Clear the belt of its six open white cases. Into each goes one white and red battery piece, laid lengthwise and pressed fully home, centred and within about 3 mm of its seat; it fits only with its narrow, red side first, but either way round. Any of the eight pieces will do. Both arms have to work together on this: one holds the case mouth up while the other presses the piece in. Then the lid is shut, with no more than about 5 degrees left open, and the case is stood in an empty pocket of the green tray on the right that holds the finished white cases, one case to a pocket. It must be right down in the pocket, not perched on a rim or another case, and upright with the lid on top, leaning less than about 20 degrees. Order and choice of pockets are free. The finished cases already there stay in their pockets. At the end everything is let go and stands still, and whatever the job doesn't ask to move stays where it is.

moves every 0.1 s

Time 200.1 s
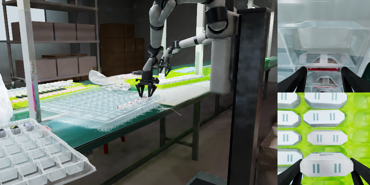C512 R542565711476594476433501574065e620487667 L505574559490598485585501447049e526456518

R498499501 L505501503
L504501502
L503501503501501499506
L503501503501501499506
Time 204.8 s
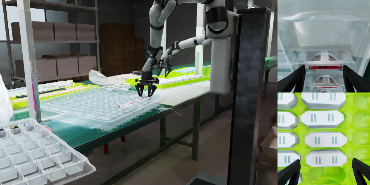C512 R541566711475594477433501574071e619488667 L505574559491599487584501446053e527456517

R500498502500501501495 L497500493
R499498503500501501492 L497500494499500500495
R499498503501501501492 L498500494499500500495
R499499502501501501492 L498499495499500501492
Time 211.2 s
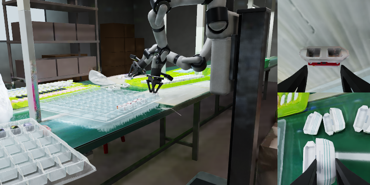C512 R484557648429570510548537579024e585533604 L517573592485599495537501407056e523458537

R536513474500484499490 L506496500500500500529
R529520479500488499490e531521502 L511490502499500500510
R517525488500493499490e521513499 L515486504
R508527495 L514484505
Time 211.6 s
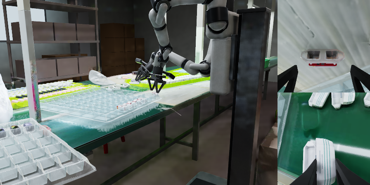C512 R493563641429571499536538585024e595540605 L520571593484599494538501407075e523457538

R502527499 L508489503
R502530498 L503495501
R502524499 L500498500
R502518501 L501498500
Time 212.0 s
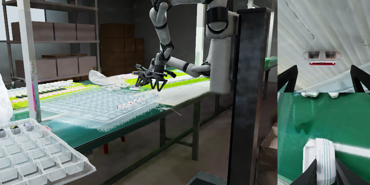C512 R493573640429570499536537586024e599542605 L521569593484599494537500407075e523456538

R501509501 L501498500
R501504501 L501498500
R501502501500500500528
R501502501500500500528
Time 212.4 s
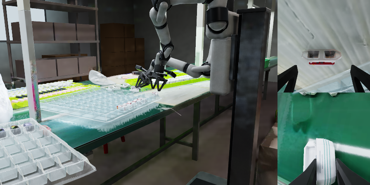C512 R493574640429570499535537586035e599542606 L522569593484599494538500407075e524455538

R501502501500500500525
R501501501500500500506
hold
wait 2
R500489500
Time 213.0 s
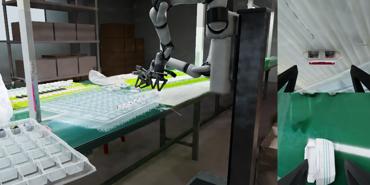C512 R493574640429570499536537586050e599542606 L522569593484599494538500407075e524455538

R500478500
R499467500500499500500
R497460500501498500500
R495467499505491498530
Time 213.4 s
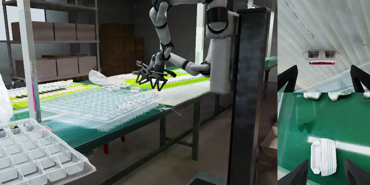C512 R495567641431572498536536586050e597541606 L522569593484599494538500407075e524455538

R495478499507484496530
R498491500509479493519
R501499502510477491500
R500498502511476492500
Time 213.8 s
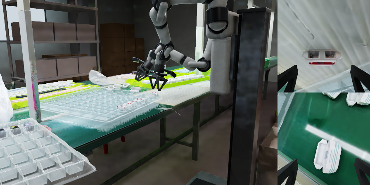C512 R493562639438578488514526596079e596535623 L522569593484599494538500407075e524455538

R500497504512477492500
R500497504512477492500
R499496505511477492500
R499496507511477492500e491444539
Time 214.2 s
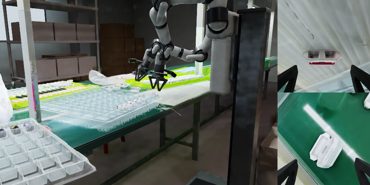C512 R494563639453586481483512598079e595521642 L522569593484599494538500407075e524455538

R499495507511477492500e488442529
R499494507511478493500
R498493507512478493500
R499495505512477493500
